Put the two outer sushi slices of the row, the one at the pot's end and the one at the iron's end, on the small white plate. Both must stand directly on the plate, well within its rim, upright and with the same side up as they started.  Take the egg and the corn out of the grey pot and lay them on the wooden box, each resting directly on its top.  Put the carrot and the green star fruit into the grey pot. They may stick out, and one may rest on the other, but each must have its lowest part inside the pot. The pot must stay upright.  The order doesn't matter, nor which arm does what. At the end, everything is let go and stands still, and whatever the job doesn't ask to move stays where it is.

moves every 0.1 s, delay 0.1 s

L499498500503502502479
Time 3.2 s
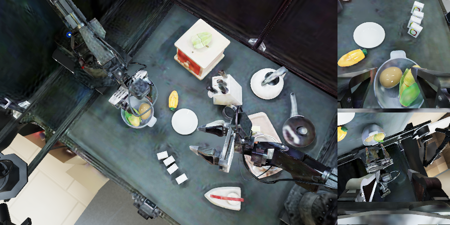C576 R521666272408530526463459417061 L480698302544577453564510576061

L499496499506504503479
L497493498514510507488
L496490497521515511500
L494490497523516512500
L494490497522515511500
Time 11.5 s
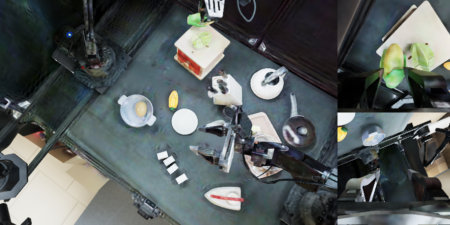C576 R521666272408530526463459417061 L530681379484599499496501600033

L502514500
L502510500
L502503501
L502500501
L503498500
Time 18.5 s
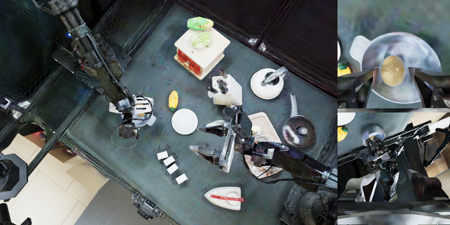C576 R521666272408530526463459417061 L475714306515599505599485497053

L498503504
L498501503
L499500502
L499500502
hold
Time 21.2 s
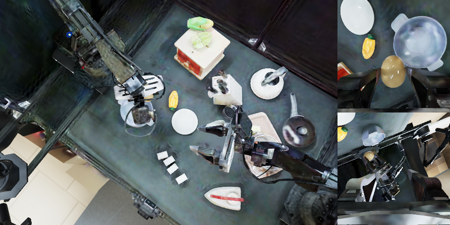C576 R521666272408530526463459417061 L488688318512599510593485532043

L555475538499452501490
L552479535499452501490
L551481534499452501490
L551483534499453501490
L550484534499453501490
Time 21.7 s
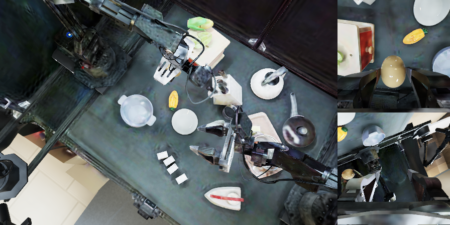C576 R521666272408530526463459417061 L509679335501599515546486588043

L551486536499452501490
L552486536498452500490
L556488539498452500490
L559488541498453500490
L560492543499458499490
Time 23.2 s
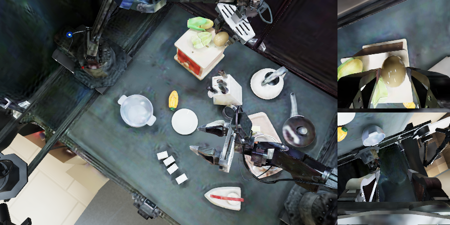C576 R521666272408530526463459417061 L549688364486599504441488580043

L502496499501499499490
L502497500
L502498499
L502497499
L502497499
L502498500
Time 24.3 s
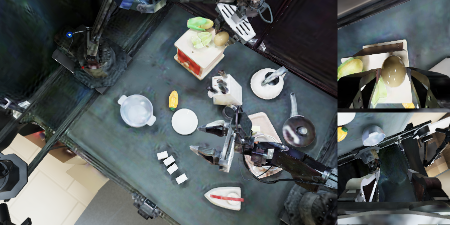C576 R521666272408530526463459417061 L549687364487599505440488579043

hold
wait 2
L500499500500500500514
L500500500500500500511
L500500500500500500509
hold
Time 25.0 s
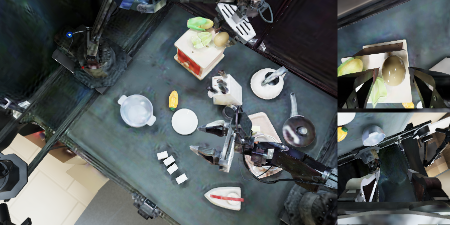C576 R521666272408530526463459417061 L549687364487599505440488579052

hold
hold
L501490500500500499500
L501479500
L495466499500502497500
L489456499500504496500
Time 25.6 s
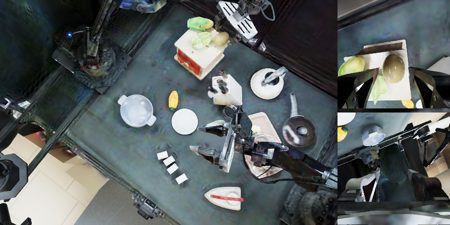C576 R521666272408530526463459417061 L549683364486599505440488579052

L475463498500509490508
L463476497499513486508
L460489496499513486505
L461497497499510488500
L470501498499507492500
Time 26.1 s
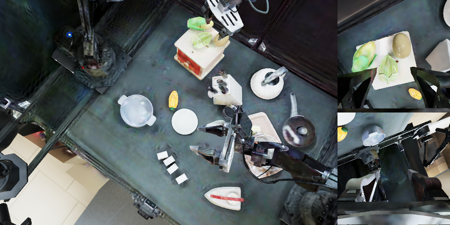C576 R521666272408530526463459417061 L536673363505600505451498587060

L477502499499505495500
L485503500499503498500
L491503501
L496502501
L498500502
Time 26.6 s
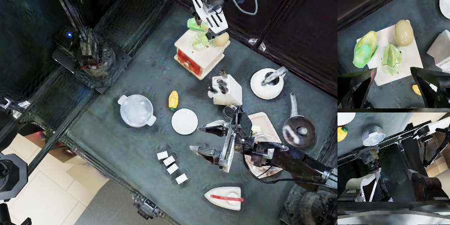C576 R521666272408530526463459417061 L531673362510599504454500589060

L498501502
L498501502
L498501502
L498500502
L498501501
L498501501
hold
L498501501
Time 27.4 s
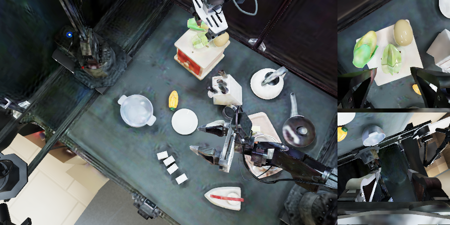C576 R521666272408530526463459417061 L531673362509599504455501589060

hold
hold
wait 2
L499511499
L499521499500499502500
L500526500
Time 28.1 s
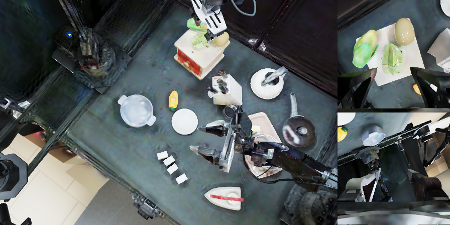C576 R521666272408530526463459417061 L530676362509599504455501589060

L500530500
L501530500
L501528501
L501520500
L500513501
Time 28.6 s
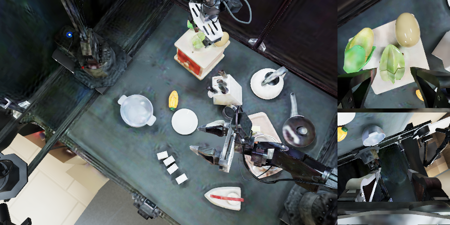C576 R521666272408530526463459417061 L530684362510599504455501590060

L501507500
L502504501500499501500
L502505500
L502504500
L502504500
L502505500
L502504500
L502504500
L502503500
L502502501
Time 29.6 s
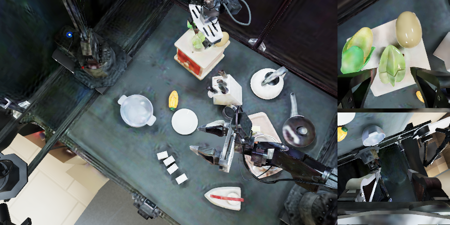C576 R521666272408530526463459417061 L530686362508600504455500589060

hold
hold
hold
hold
hold
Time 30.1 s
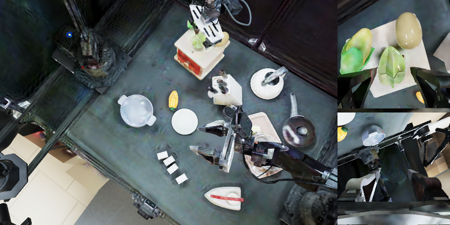C576 R521666272408530526463459417061 L531686362509600504455500589060

hold
L500500500500500500460
L500500500500500499460
L499500500500500500460
L500500500500500500460
L500500499500500500460
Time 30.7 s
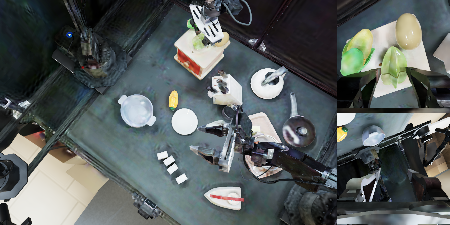C576 R521666272408530526463459417061 L531686362509600504455500589043

L499501499500500500460
L499490499
L501479500500500499490
L500462499
L499451498500502498460
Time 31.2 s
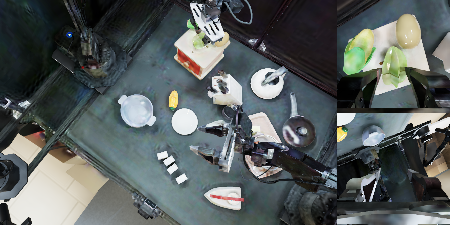C576 R521666272408530526463459417061 L531681362507600504454500589039

L478458480499509498461
L458471462498516499462
L446488447496525499462
L441500442495530499490
L441509444494534500490
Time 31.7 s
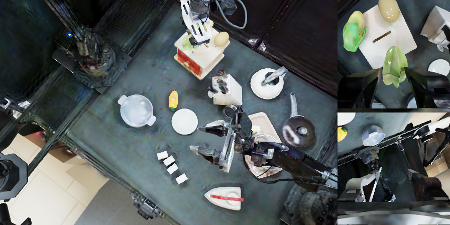C576 R521666272408530526463459417061 L516670347510600498478504597038

L441514444494536501490
L441519445494538502490
L441521445493539502490
L442524447494538504490
L442525447494537504490
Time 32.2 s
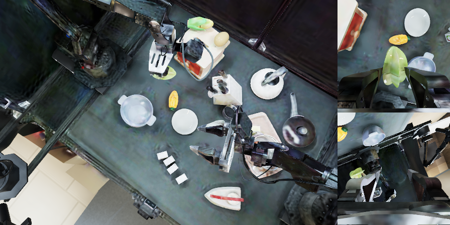C576 R521666272408530526463459417061 L492677323503599485533513593038

L442530449495534505490
L443534450496531506490
L452537459498524505490
L459540467499519504490
L475541482500511503490
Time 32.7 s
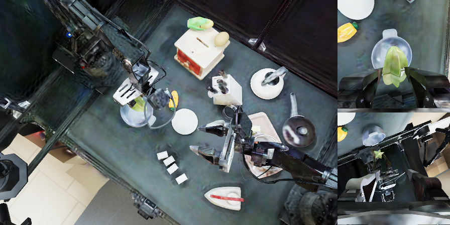C576 R521666272408530526463459417061 L472690303491598480568521571038

L486540492500506503490
L494539500501502502490
L495539502
L496535502
L494532502
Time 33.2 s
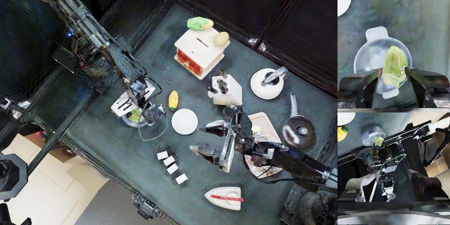C576 R521666272408530526463459417061 L470705301490597480570521568038

L494526503
L494523504
L494515504
L494509503
L495505502
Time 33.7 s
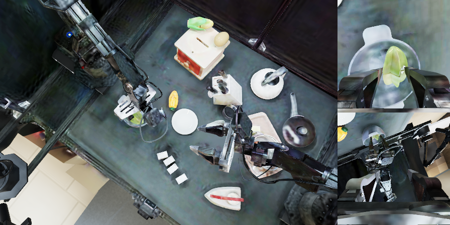C576 R521666272408530526463459417061 L470711301490597480570521568038

L496503501501502501490
L497503501
L496503501
L496503501
L496503501
L496503501
L496503501
L497502501
L497502501
L498501501
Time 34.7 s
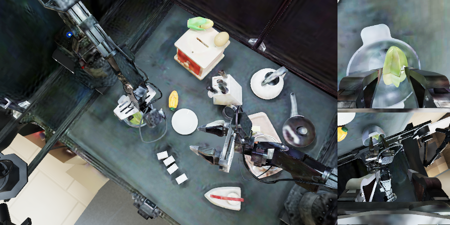C576 R521666272408530526463459417061 L469711301489597480571521567038

L498501501
L498501501
hold
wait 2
L500500501500500500516
L500500500499499500516
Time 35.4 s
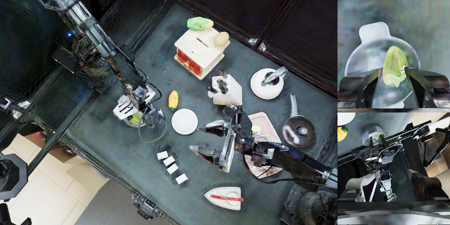C576 R521666272408530526463459417061 L469712301489597481571522567039

L501500500499499500514
L502499499
L502499500
L502499500
hold
L502487499
L503476498
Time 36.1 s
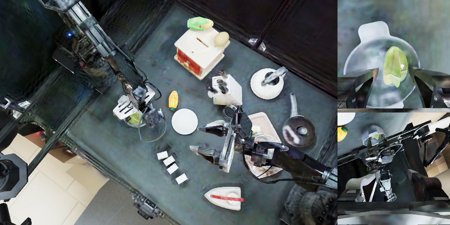C576 R521666272408530526463459417061 L468711301488597480571522567053

L508458501500504498500
L514447505501508496500
L530462519504523492494
L543480529506536488494
L548496535507541486500
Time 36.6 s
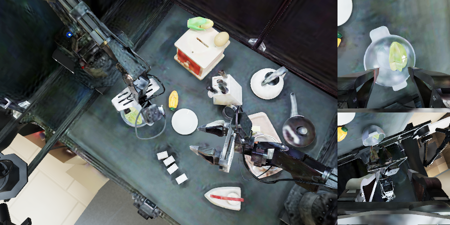C576 R521666272408530526463459417061 L476697307491599487588514545048

L546505535507541486500
L540508531505535488500
L536510527503528490500
L527509521502517494500
L520507515501509496500
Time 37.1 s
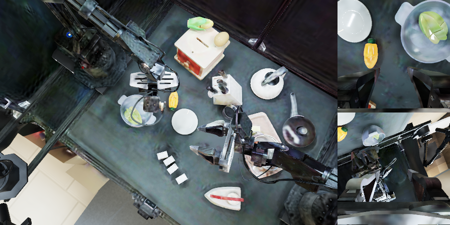C576 R521666272408530526463459417061 L493700321504600494600496494048

L510505508501504499500
L504503503
L501501500
L501499499
L502499499
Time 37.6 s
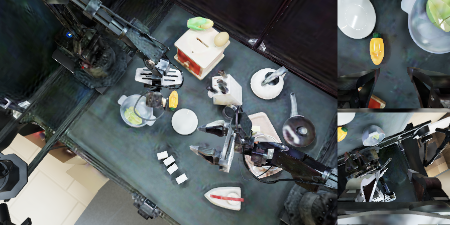C576 R521666272408530526463459417061 L496701323505600495599495491048

L502499499
L502499498
L503499498
L503499499
L503498498
hold
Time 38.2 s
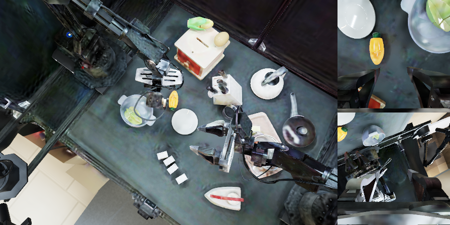C576 R521666272408530526463459417061 L496701323504600495599495491048

L501499499
hold
hold
L509500493499500499500
L517501486
L525506479
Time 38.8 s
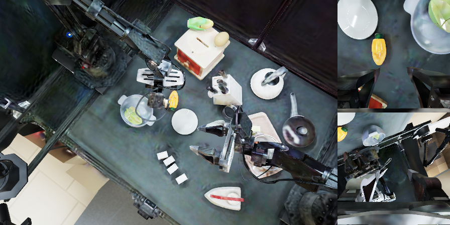C576 R521666272408530526463459417061 L499701321505600495599495490048

L530513476
L519521484500500501500
L506526493
L500526498
L498525499
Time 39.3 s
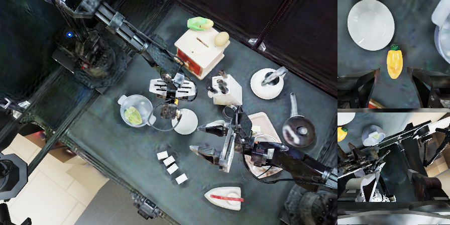C576 R521666272408530526463459417061 L507709316505600495599495490048

L495524500
L495521501
L495514501
L495507502
L496502502
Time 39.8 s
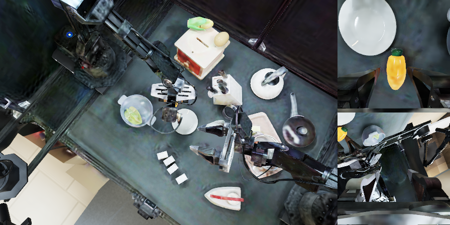C576 R521666272408530526463459417061 L507716315505600495599494490048

L497500501
L497500501
L497501501
hold
L498500500
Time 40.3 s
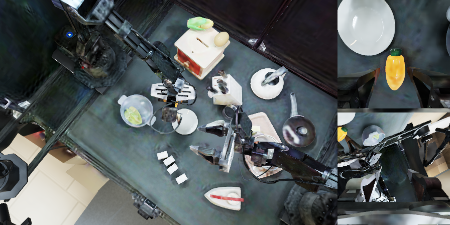C576 R521666272408530526463459417061 L507716316504600495599496491048

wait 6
L499500500500500500460
L500499500500500500460
L500499500500500499466
L499500500500500500467
L499500501500500500468
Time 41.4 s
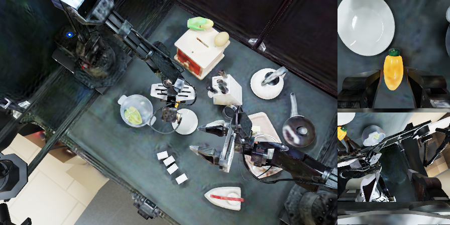C576 R521666272408530526463459417061 L507716316504600495599496490033

L499500501500500500468
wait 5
L501488499
L502477499499500499490
L491464497499491497490
L480455494498483495490
L469459491498477494490
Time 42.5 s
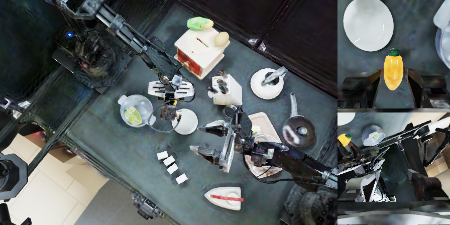C576 R521666272408530526463459417061 L503706315507600494600493502032

L464467490499475494490
L463476490500475494490
L463482491500476494490
L462489491501478494490
L463493491502479494490
